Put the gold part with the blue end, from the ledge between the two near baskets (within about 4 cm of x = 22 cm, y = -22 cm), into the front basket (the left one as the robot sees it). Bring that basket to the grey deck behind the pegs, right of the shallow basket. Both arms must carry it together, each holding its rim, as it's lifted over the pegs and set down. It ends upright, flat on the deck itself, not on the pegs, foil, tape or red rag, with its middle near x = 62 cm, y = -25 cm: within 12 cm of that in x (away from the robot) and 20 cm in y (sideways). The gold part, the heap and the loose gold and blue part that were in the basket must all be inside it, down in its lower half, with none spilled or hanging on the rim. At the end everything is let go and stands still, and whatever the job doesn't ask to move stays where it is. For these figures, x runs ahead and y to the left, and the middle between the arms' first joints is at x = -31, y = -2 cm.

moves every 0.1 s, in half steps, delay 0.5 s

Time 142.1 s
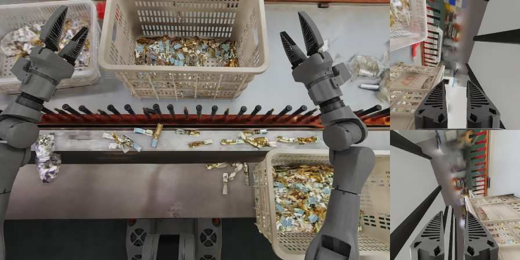C575 R573624363468492594480598501069e574645205 L417623365535492593480402500069e363634203

hold
hold
hold
hold
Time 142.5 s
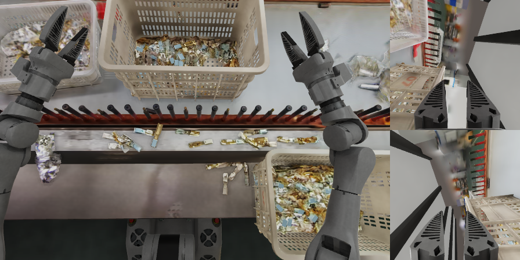C575 R573624363468492595479598501069e574645205 L417623366535493593479402500069e363634203

hold
hold
hold
hold
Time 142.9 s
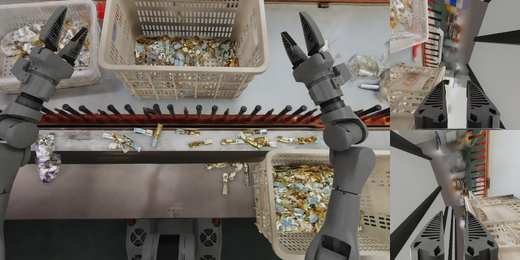C575 R573624363468493595479598501069e574645205 L416623366535493594479402500069e363634203

hold
hold
hold
hold
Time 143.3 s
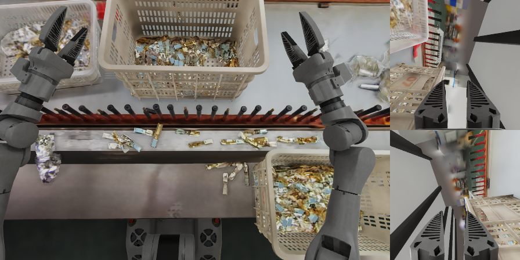C575 R573624363468493595479598501069e574645205 L416623366535493594479402500069e363634203

hold
hold
hold
hold
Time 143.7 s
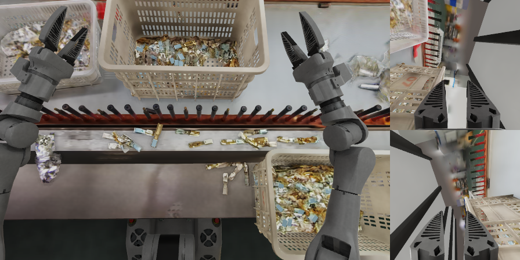C575 R573624363468493595479598501069e574645205 L416623366535493594479402500069e363634203

done
